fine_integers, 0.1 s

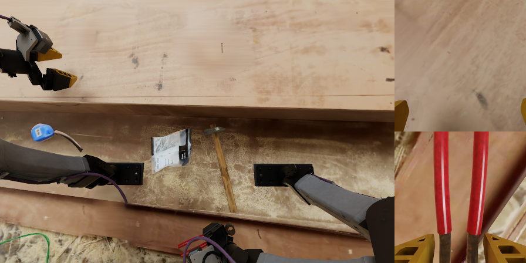R -210 -45 45, -13 32 -94, 90 44 2, 38. L 337 418 194, 39 -51 -77, -79 -62 1, 93. Camera 59 -3 616, 17 1 -98, 1 -100 -1
-20953,-4468,4490,-15042,-24104,-2876,3850,33750,41750,19351,24279,-11719,8670,9273

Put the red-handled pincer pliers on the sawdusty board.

-21660,-3576,6464,-14805,-23416,-3146,0,33749,41746,19323,24284,-11729,8667,9300
